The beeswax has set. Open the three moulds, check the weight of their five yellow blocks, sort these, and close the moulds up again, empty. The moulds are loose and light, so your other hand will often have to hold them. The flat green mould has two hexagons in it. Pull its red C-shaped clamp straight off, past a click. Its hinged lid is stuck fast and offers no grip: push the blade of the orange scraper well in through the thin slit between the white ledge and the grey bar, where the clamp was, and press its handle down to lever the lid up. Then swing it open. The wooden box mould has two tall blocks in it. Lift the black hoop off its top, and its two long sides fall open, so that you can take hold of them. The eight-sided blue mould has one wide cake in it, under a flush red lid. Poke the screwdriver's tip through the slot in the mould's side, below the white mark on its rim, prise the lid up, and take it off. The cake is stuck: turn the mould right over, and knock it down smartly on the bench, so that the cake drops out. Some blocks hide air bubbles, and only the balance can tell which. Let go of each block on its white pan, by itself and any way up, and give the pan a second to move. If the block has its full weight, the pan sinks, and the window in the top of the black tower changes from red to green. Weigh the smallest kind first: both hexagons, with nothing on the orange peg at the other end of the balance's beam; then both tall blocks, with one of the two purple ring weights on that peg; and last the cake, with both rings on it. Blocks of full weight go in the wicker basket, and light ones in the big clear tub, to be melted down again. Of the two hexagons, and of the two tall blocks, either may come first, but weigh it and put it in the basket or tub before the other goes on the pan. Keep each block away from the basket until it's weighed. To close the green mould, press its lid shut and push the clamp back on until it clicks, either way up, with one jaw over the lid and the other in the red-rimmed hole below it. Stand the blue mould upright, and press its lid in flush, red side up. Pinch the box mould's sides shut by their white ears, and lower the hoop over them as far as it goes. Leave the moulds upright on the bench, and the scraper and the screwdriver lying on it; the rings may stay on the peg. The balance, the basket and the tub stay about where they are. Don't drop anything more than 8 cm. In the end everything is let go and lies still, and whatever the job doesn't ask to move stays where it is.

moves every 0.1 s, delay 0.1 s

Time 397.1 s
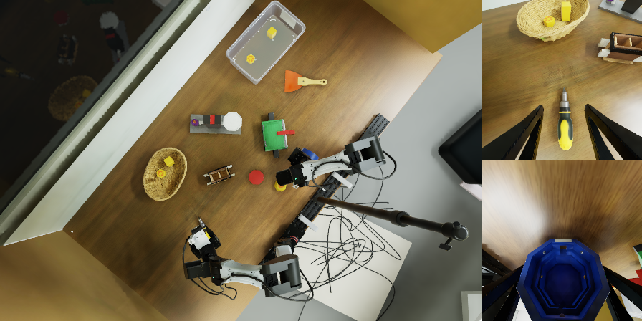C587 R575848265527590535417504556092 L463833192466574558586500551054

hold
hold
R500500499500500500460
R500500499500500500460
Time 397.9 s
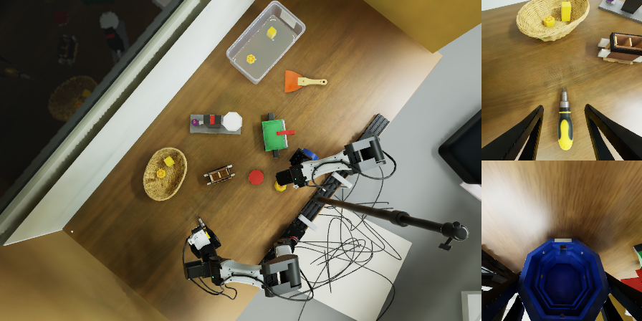C587 R575848265527589535417503556074 L463833192466574558586500551054

R497481500498501503490
R497476500498501504490
R494474499498501505490
R497481502491502509490
R501489505485504512490
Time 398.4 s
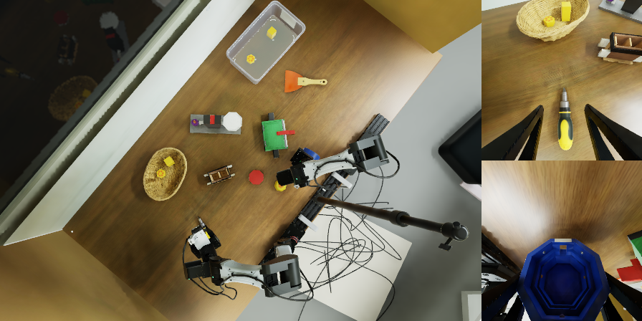C587 R575843265528589535417504556074 L463833192466574558586500551054

R503490504480502514490
R507491501479500513490
R506492496478497513490
R505492494477496513490
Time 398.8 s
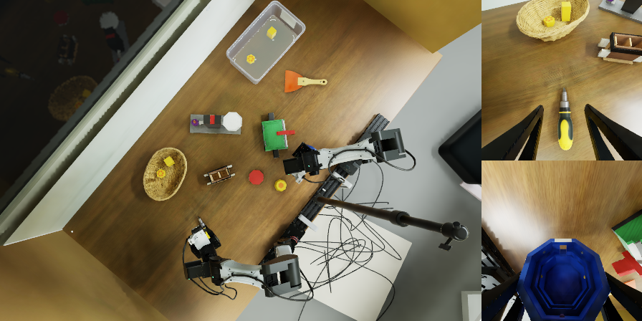C587 R574839267515597520420500560074 L463833192466574558586500551054

R505494493477496514490
R504496492476496514490
R504498491476495514490
R503499490476495515490
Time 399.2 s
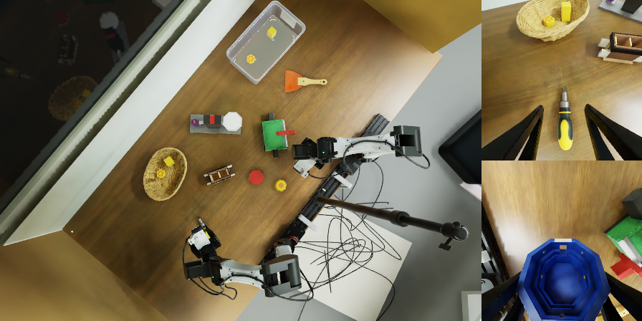C587 R574837268497600497420499560074 L463833192466574558586500551054

R503499489476494516490
R503498488476494517490
R502497487476494518490
R501496486476493518490
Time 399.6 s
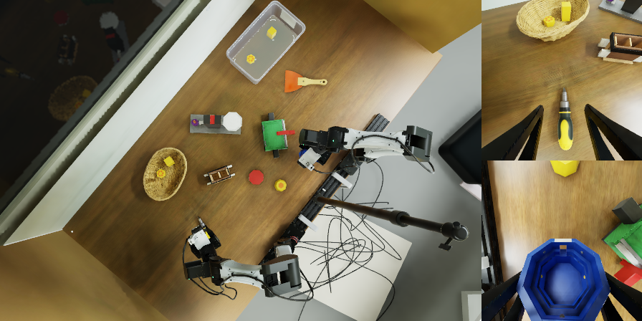C587 R575837269482596477421499561074 L463833192466574558586500551054

R500499486476493519490
R498501487477492520490
R498504487478492522490
R497505488478492523490
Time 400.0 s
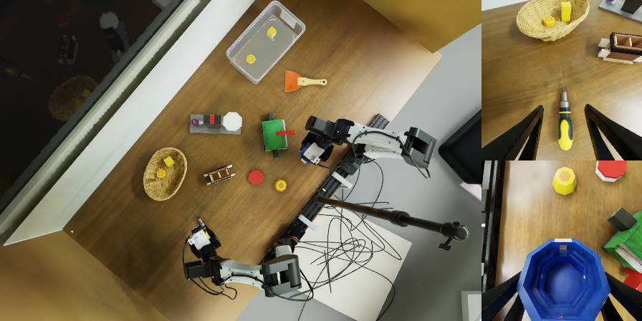C587 R575839269467585459420498560074 L463833192466574558586500551054

R499504488478492523490
R498501488479492524490
R497500487479493526490
R498500487478494526490
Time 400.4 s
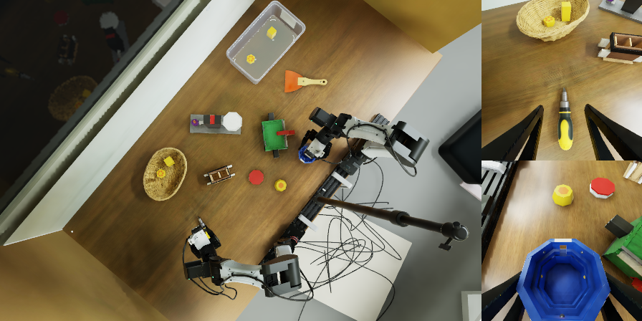C587 R574844270454569444419494558074 L463833192466574558586500551054

R502499484480495518490
R503496484484496512490
R502495487488497508490
R502497489490498505490
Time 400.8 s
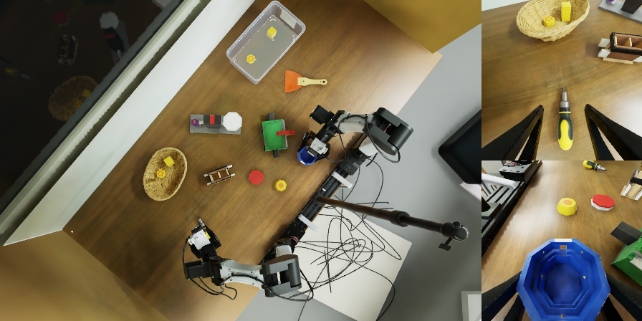C587 R574847267450554432417495556074 L463833192466574558586500551054

R502498491491499504490
R501500493493499503490
R501500495494499502490
R501500497497500502490
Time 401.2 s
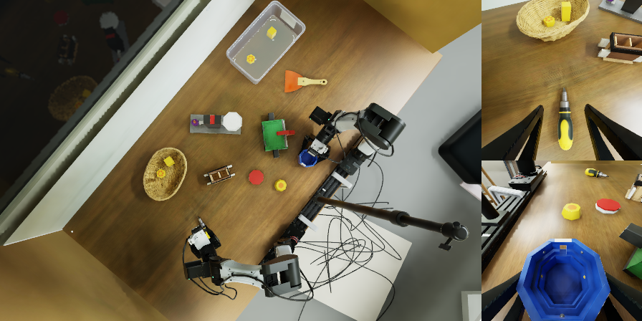C587 R575848265451547427417500556074 L463833192466574558586500551054

R500499499499500503490
hold
hold
hold
R501499499
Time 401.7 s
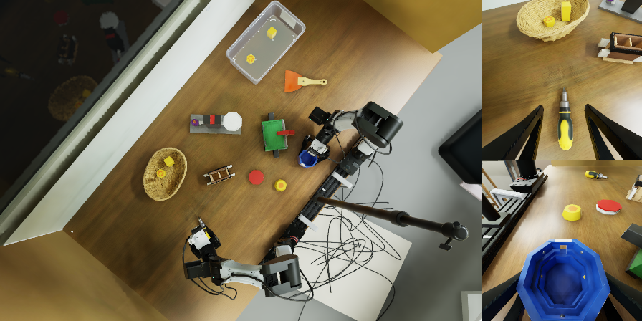C587 R575848265451546426417501555074 L463833192466574558586500551054

R501499499
R502499498
R502499498
R501499499
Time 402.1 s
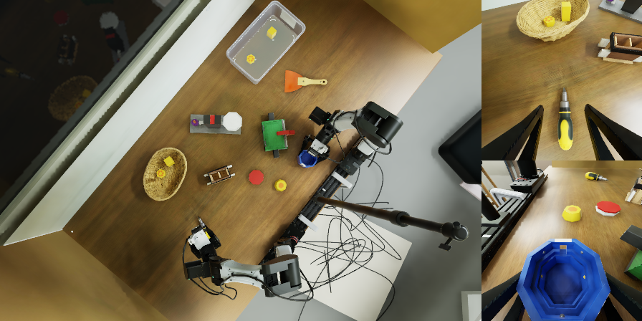C587 R575848265451545426416499555074 L463833192466574558586500551054

hold
hold
hold
R500499500499500500519
R500499500500500500519
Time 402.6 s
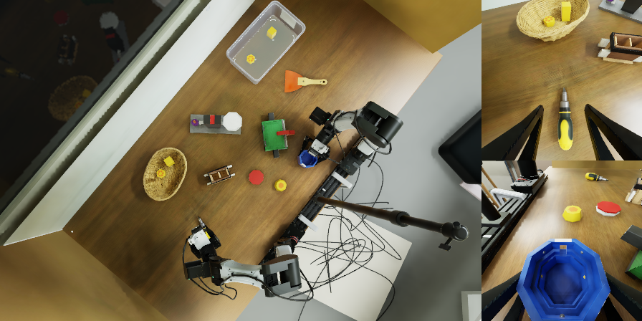C587 R575848265451545426417499555075 L463833192466574558586500551054

R500499500500500500516
hold
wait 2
R496482502501500502500
R492465504503499504500
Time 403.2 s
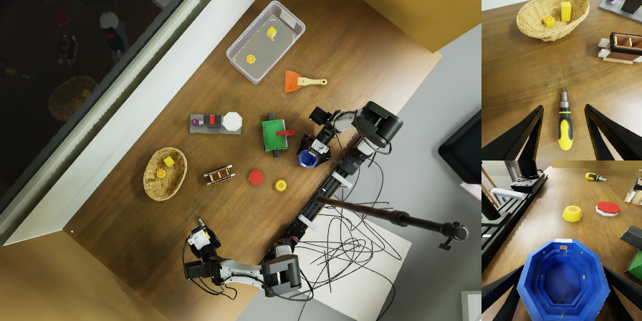C587 R575848265450545426417499555092 L463833192466574558586500551054

R489454507505499506500
R489452507505499506500
R487463493504502503500
R482472480505505501500
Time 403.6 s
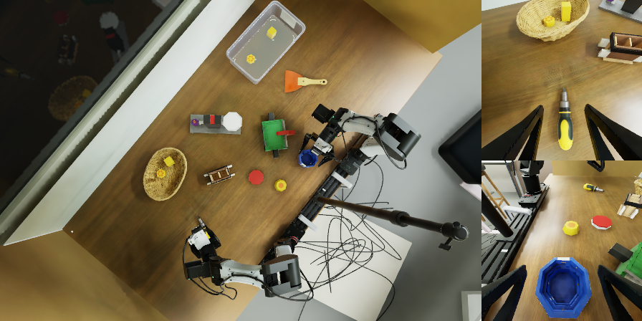C587 R575834264450545426416497555092 L463833192466574558586500551054

R485480474501507494500
R486493471495514484479
R479503474496519482479
R477506475496522481490
